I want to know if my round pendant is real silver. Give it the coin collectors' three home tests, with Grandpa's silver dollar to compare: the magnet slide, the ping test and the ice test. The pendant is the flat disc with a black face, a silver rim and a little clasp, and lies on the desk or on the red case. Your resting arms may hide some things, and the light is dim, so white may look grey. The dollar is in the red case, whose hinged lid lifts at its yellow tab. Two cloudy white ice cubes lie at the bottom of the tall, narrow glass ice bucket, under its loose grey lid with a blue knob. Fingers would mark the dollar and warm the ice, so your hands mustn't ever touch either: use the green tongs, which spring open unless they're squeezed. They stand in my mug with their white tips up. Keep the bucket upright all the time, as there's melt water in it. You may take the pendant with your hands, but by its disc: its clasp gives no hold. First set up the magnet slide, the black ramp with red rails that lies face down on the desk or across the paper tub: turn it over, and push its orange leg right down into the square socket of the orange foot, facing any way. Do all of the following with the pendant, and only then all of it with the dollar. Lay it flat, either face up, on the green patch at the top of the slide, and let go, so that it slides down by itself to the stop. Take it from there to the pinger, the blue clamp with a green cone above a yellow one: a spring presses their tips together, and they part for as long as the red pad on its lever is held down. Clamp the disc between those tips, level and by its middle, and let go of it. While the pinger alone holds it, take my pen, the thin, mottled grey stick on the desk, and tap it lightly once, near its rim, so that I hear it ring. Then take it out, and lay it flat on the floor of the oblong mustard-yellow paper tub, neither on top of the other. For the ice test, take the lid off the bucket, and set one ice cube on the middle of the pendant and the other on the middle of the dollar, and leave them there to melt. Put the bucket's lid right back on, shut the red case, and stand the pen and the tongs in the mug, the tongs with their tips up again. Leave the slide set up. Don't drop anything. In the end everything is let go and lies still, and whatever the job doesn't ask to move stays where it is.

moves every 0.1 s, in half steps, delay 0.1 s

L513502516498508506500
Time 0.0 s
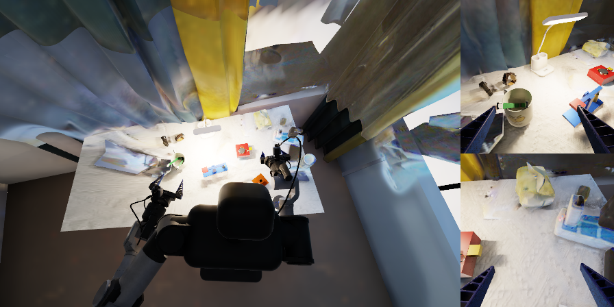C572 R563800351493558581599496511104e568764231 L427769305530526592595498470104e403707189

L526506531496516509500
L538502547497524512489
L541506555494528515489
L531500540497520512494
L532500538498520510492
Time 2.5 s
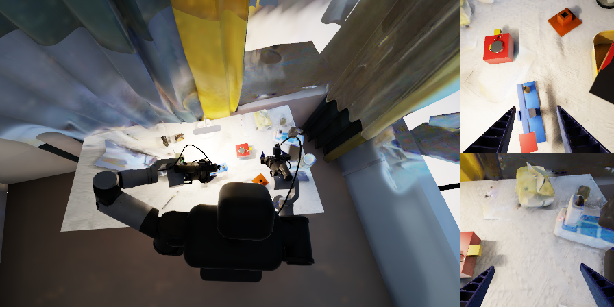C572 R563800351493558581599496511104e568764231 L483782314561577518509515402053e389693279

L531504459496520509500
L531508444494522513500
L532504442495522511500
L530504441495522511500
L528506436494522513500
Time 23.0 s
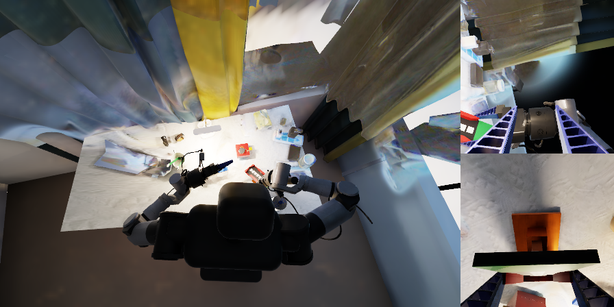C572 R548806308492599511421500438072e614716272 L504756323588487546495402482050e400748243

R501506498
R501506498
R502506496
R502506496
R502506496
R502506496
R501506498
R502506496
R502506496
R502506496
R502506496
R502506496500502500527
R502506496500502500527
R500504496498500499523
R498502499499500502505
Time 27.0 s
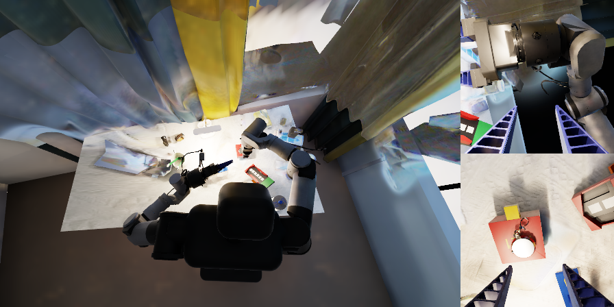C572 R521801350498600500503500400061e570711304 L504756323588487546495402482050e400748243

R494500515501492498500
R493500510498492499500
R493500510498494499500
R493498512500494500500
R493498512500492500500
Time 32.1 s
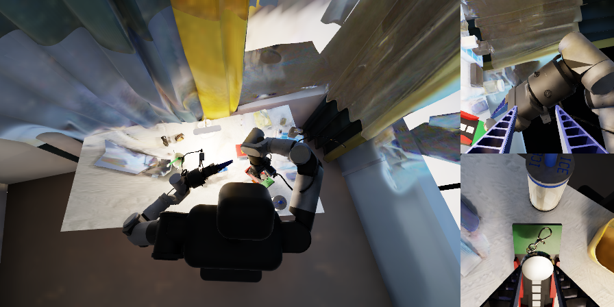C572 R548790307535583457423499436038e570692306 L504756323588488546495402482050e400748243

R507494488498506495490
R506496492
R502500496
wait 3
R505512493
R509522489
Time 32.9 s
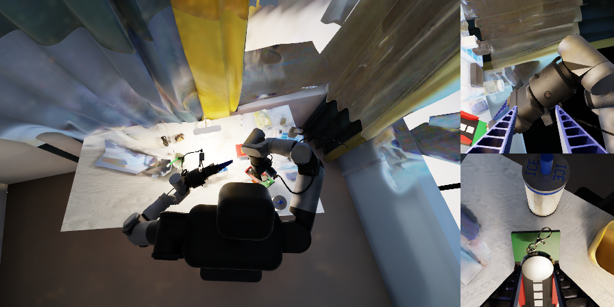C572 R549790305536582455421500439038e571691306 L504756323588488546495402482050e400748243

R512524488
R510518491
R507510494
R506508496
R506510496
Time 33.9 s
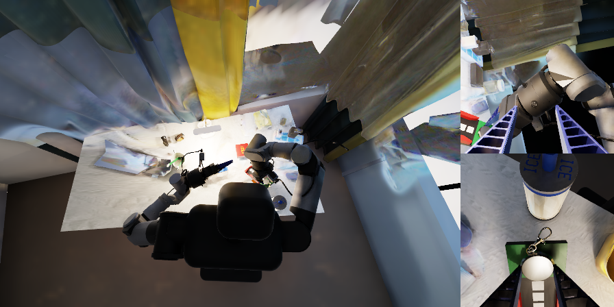C572 R553797302536582454421500439038e573695305 L504756323588488546495402482050e400748243

hold
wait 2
R502500501498500499521
R500500500498500499521
R500500500500500500517
hold
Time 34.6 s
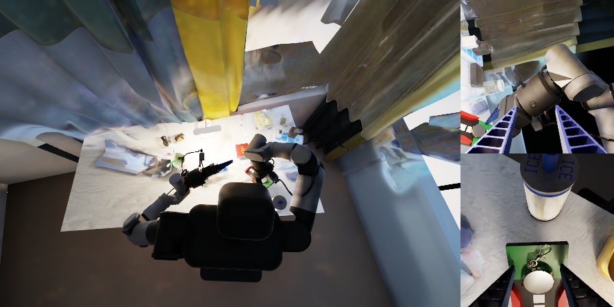C572 R553797301536581454421500439057e573695305 L504756323588488546495402482050e400748243

hold
hold
hold
R490478513
R481458524
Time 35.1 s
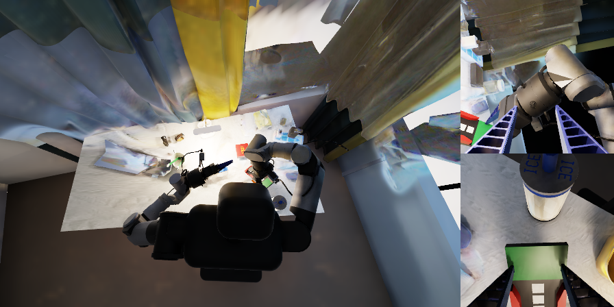C572 R553796301536581454421500439058e573695305 L504756323588488546495402482050e400748243

R465474546505500504500
R456498555510500507500
R463504545508502506500
R466516544509500508495
R461530549511500509495
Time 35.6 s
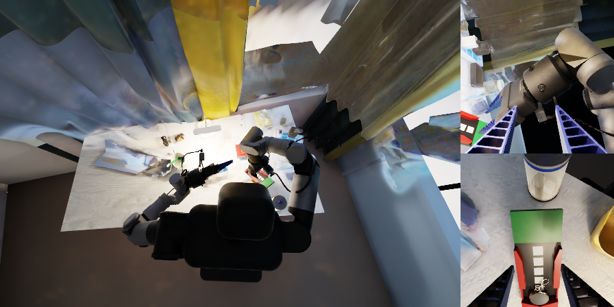C572 R545793312533585459421501439057e567694306 L504756323588488546495402482050e400748243

R460536548513500510500
R477520527508500508500
R482516522505500504500
R476520529507500505500
R475520528508500508500
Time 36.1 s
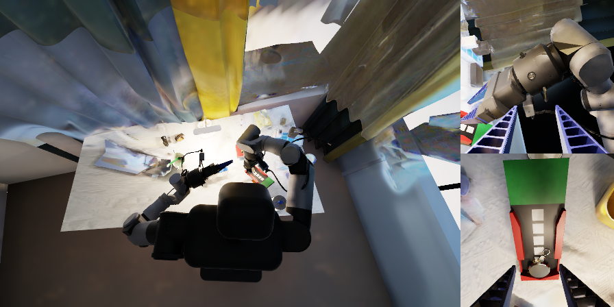C572 R538800321528590466421501439053e563698307 L504756323588488546495402482050e400748243

R481516524507500505500
R484512517
R485510513503500503500
R490508513
R491508511503500503500
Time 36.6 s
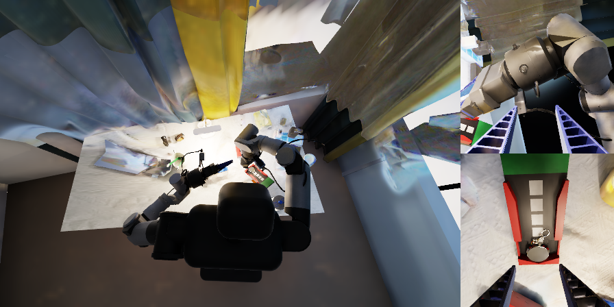C572 R534803326524592470421501439053e560701307 L504756323588488546495402482050e400748243

R490506509
R490506509501500503500
R490508509503500503500
R492506508
R495502502
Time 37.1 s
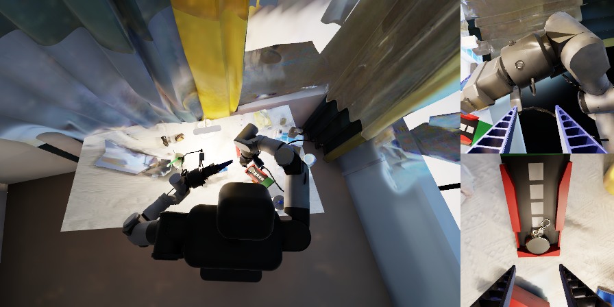C572 R532805329522593472421501439053e559703307 L504756323588488546495402482050e400748243

hold
hold
hold
R502518494
R507536488
R512548483
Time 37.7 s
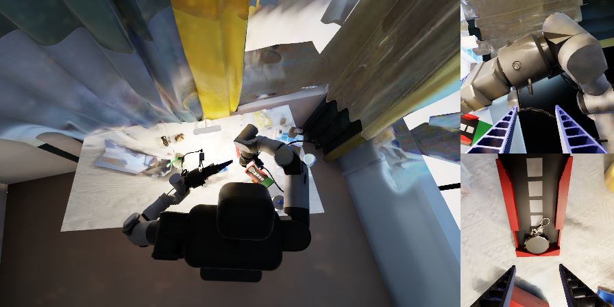C572 R532808329522594472421500439053e559704307 L504756323588488546495402482050e400748243

R512548483502500501500
R511540485e518532493
R510532487e517532492
R500516491499502502460 L494508499503504508500
R499504497499502502460 L486516498506506516500
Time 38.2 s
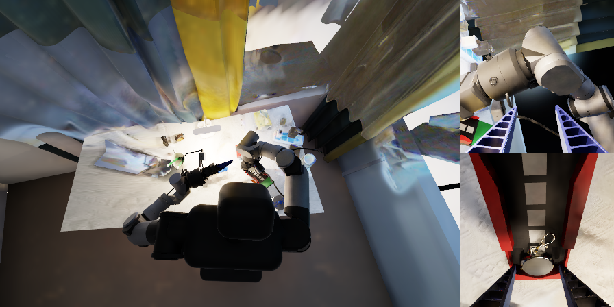C572 R535818325522594473421501439046e561711306 L504756323588488545496402482050e399747244

R492476508499500502461 L478524499509508526494
R490452513500500500463 L474528500511510531493
R477450518504488506463 L472528499513510534492
R470464513503478512463 L470532498513510534495
R467482510504472515490 L473530497512512533493
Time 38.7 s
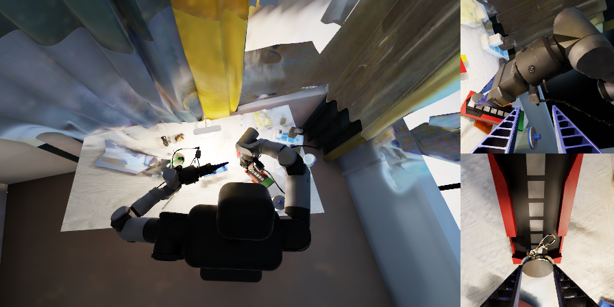C572 R531810327520595475424499435038e562707306 L497764323592508538520406473041e390736250

R470496509506470516490 L472530499512512533495
R470500504505470518490 L470530498513512534493
R470500504504470517490 L470532498513512534495
R470502504504468517490 L472532499513512534493
R470504504505470518490 L472532499513512534495
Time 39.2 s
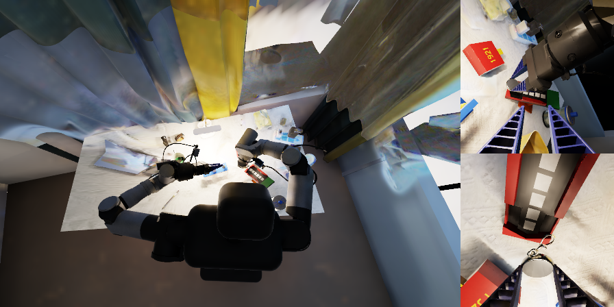C572 R523809330511598484447492416038e565705306 L489773323589534531545420459031e384720259

R472502505506470516490 L470530498512512533493
R470502504504470515490 L470530498511510535495
R468502504504470517490 L470530498513510536493
R470502504505470518490 L473528497513514534495e506456527
R472502505505470518490 L473530497513514534493e508468523
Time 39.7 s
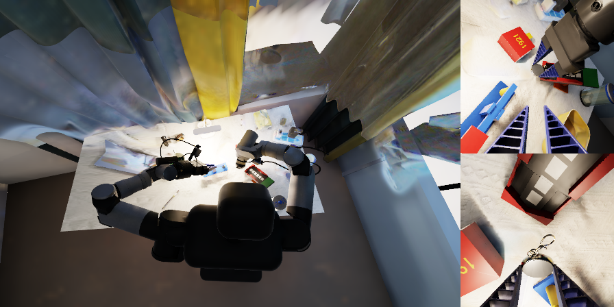C572 R516810331500600490474490404038e567707306 L480782323576558529563444446020e383704268

R470502504504470517490 L472530499514512532495
R472502505504472517490 L471530496512512532493
R469502506505472518490 L471530496512512533495
R470502504506472516490 L472528499512510533495
R473500506504476515490 L480522500511510529500
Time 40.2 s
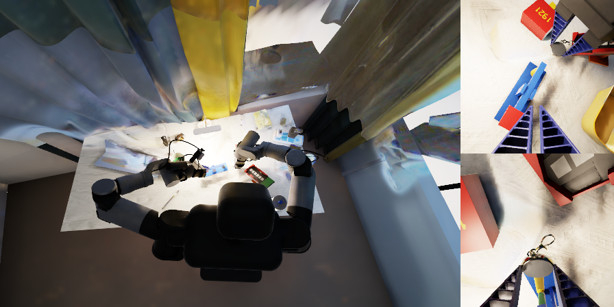C572 R508811332487599493505494400038e569710305 L471791322557577530570473435009e385700272

R481500505502484510490 L487516499507508518500
R485500504501488507490 L490514498504506515500
R484500502501486507490 L487514499504504515500
R488502502501490507490 L492510499506504511500
R490500502501492507490 L494508499504504511500
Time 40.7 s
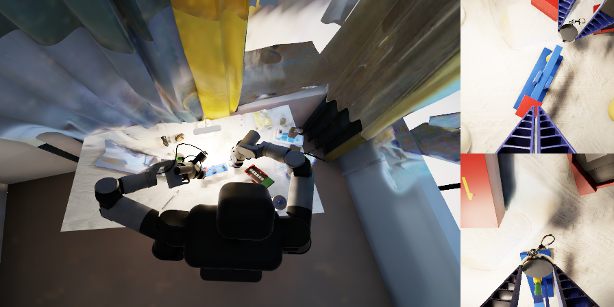C572 R503811333480598493521497402038e568712304 L466796322544584532570490429005e386703274

R492500503500494504490 L496506498503504508500
R492500503501496503490 L497504501504504506494
R494500499501494503490 L496506498501502507494
R493500501500492504490e504514495 L497508497501502507500
R491500500500494504490e502516494 L496506498504504506500
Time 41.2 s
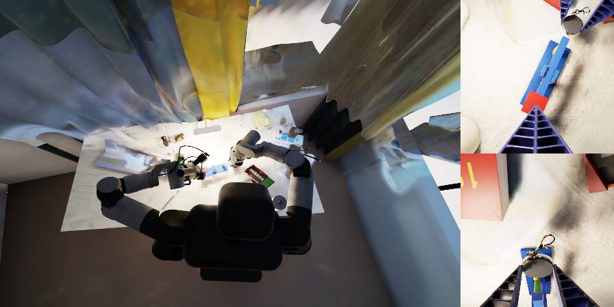C572 R502811334477597492527499404038e568714304 L464798323538586533569497428000e386705275

R493500501 L499504497
L500502496
hold
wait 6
L500518500
L497534501
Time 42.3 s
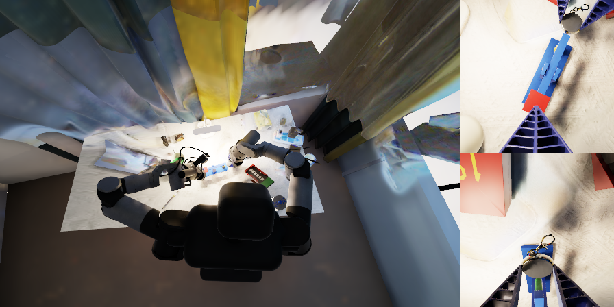C572 R501811334476597492529499404038e568716303 L464799322537586534568500426000e386706275

L496538500
L497534501
R485500495 L500532500
R472498490 L498530499
R475498491 L496522498
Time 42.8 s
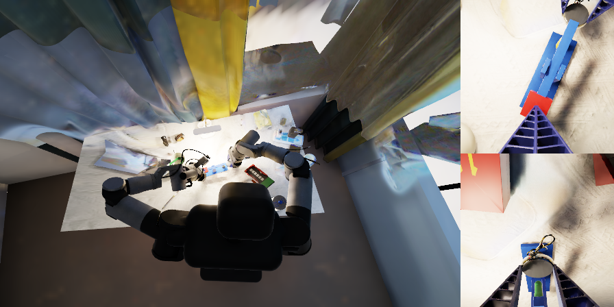C572 R499811333476597492529499404038e567716304 L464806323538586534567500426000e388711275

R482500497 L496512498
R482500497 L494508498
R484498497e494508498 L494506498
R487500499e499510497 L494506498
R486500496 L494506498
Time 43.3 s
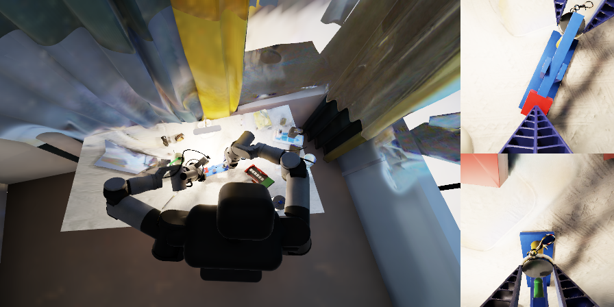C572 R494811332476597492529499404038e564717304 L464808323538586534567499426000e388712275

R493500497 L494506498
R496502498 L496504498
R494504499
R492508499
R496508500
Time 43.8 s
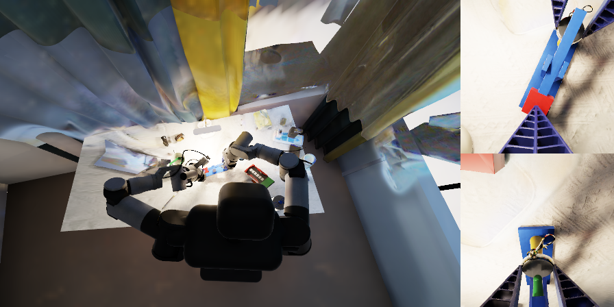C572 R492811331476597492529499404038e562718304 L463809322537586534568500426000e388712275

R500504500
hold
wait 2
L500488500
L500478500
L503466503
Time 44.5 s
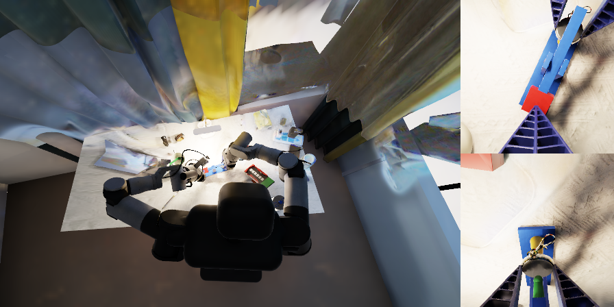C572 R491812331476597492529499404038e561718303 L463808322537587533568499427000e388711275

L507460505
L508452506
L509446508
L507462509
L507482509
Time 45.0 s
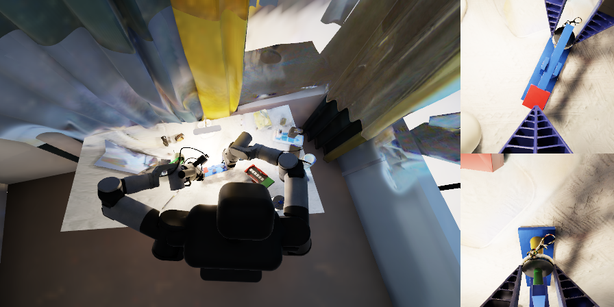C572 R491812331476597492529499404038e562718303 L462799321536587533568499427000e386705275

L506490507
L508490508
L508490508
L508490506
L507490505
L508490508
L508492508
L506492507
L506490507
L506492507
L506492507
L506492507
R500500500502500501519 L484496491495500507514
R500500500502500501519 L465500474490498513506
R504482500500500500516 L455502467487498514500
R510464502 L454504460485498513500
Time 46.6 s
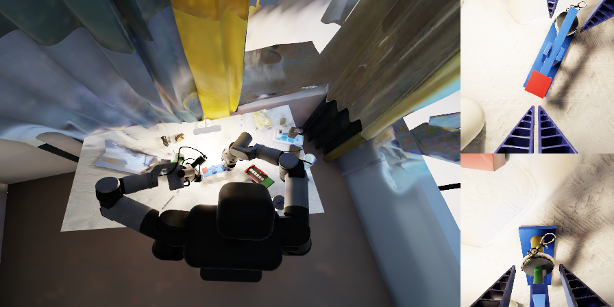C572 R491811331476597493529500404055e563717304 L457800317530591528569499428005e386703274

R512458503 L455504467488498512505
R526464500 L456504466487498514509
R544466499 L451504463487498516507
R553466499 L451506461485498513500
R529480498 L474502480492500508500
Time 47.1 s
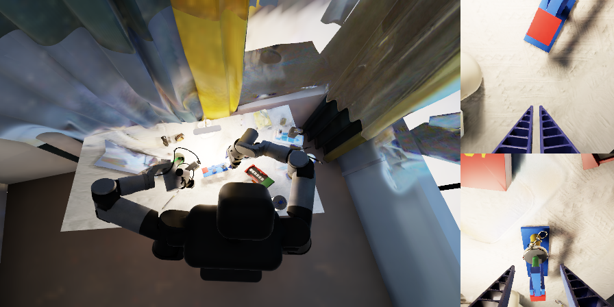C572 R499801332476597493528500404056e571712304 L443803306516598514571498430010e384699272

R533496495 L473502482494498508505
R552502492 L458504471488498512505
R567504496 L448506460485498515500
R535502494 L470502483493498510500
R522502494 L473504482492498508505
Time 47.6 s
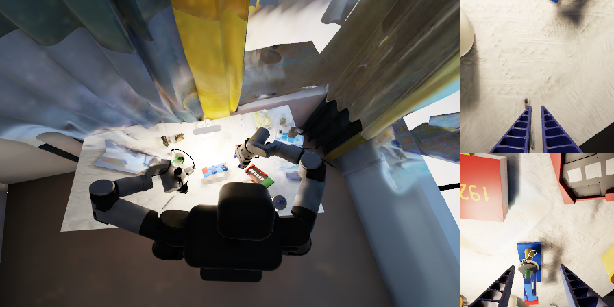C572 R511800332476597493529500404056e581709301 L432805297505600503573499432014e384697271

R525502493 L459506469488498512505
R536504498e528510486 L446508464487496516500
R519502497e517512490 L472504479492498508500
R506502496 L474504484492500508505e497510492
L469504480492500509505e497512492
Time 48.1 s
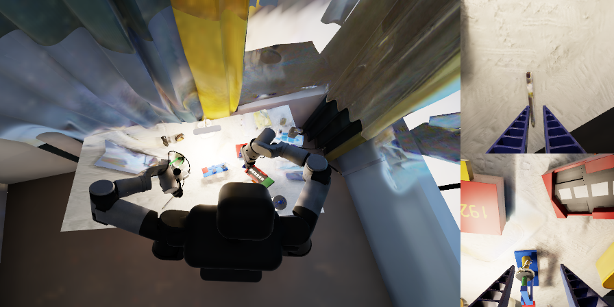C572 R517800331476597493529500404056e586710299 L422807289494600492575499434020e383697270

L473504482492498508500
L480504487495498507500
L484502491496498505500
L488502493497500503500
L489502495498500504500
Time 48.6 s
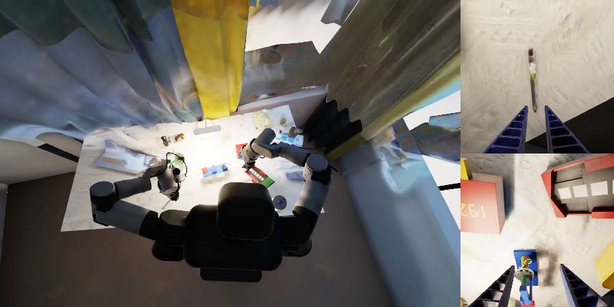C572 R517800331476597493529500404056e586710299 L415808283488598485576499435023e383699269

L491500496
L496500500499500502500
L496500500
L497500501500500500500
Re502512496 L495500502499500502500
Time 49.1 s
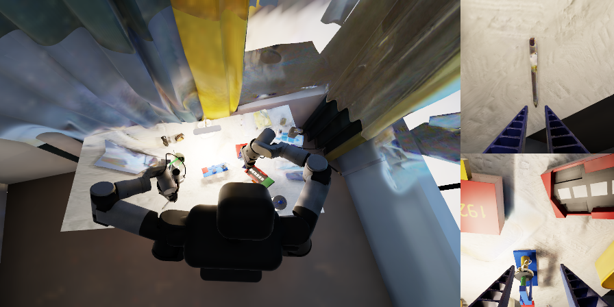C572 R517800331476597493529500404056e586710299 L413809281485597482576500435023e383699269

Re502512496 L494500499
R496500498
L502498505
L505498509
L505498509
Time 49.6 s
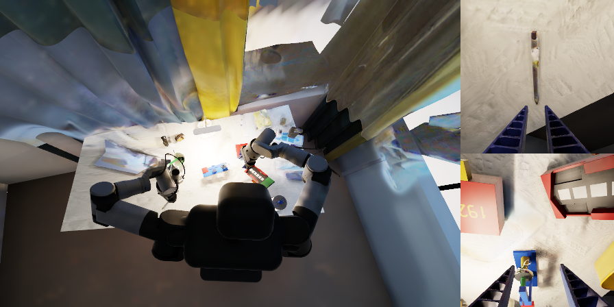C572 R517800331476597493529500404056e586712299 L411809280484597481576500436023e383699268

L505498509
L505498509
L505498509
L504498506
L503500503
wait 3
L496520498
L493540495
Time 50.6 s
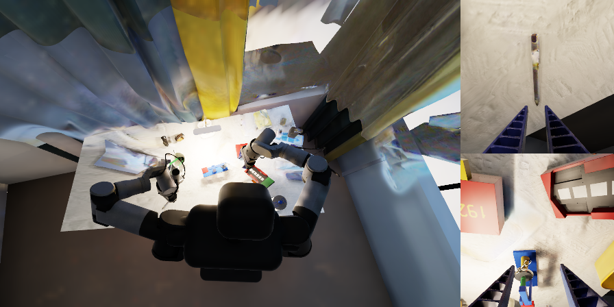C572 R517800331476597492529500404056e586712299 L412810281485597482576500435023e383700269

L489552484
L489556484
L491548485
L490538487
L492520492497498501476
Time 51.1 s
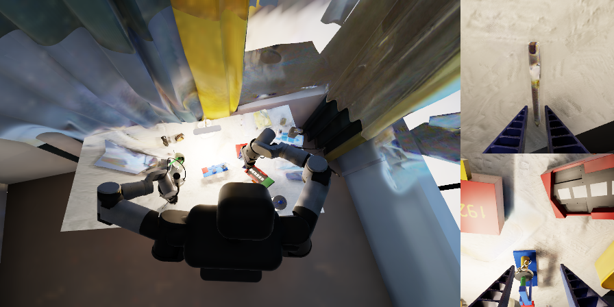C572 R517800331476597492529500404056e586712299 L410822279485597483576500435023e384707269

L495506496497498501476
L498500499500500500489
L498500499500500500493
L498500499500500500493
L501500498500500500493
L499474497
L499448497
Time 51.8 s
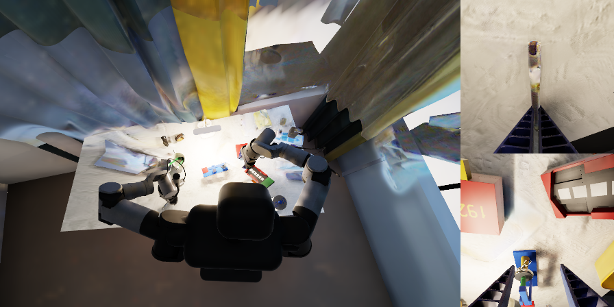C572 R517800331476597492529500404056e586712299 L410822278485597482576500436007e384708270

L529438513500494500493
L558438521499490502493
L571458528500492500493
L569478526500492500493
L568484523500490500493e524542530
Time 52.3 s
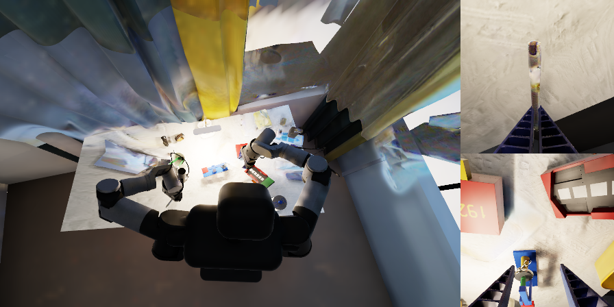C572 R517800331476597492529500404056e586712299 L420810281485597479581500441007e386705273

L540490518501494498493e513528515
L540492513498492499493
L555488515497490501493
L569484526500490500493
L539490517500494500493
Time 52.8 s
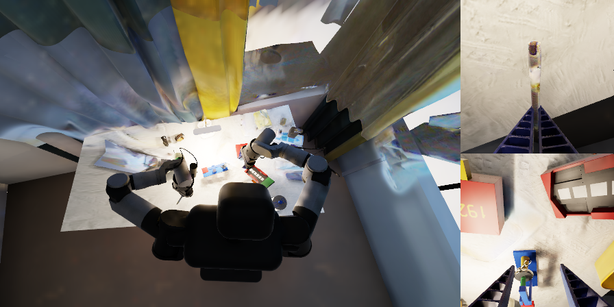C572 R517800331476597492529500404056e586712299 L435806285486596477586500448007e392713281

L540490518500494500493
L555488519499490502493
L569484528500490500493
L539490517500492500493
L539490517500492500493
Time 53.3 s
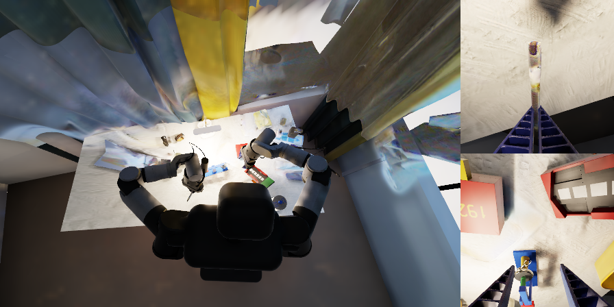C572 R517800331476597492529500404056e586712299 L448804290488596475589500455007e400718289

L554488517497490501493
L569484526500490500493
L539490517500494500493
L539490517500494500493e532486527
L555486519499488502493e548486536
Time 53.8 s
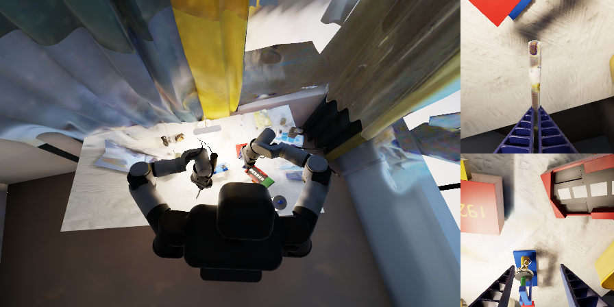C572 R517800331476597492529500404056e586712299 L460801294490596473592499462007e410721295

L568484525499488502493
L537492514499494502493
L537492514500494500493
L555486519499490502493e548486525
L566484524500488500493e557482529
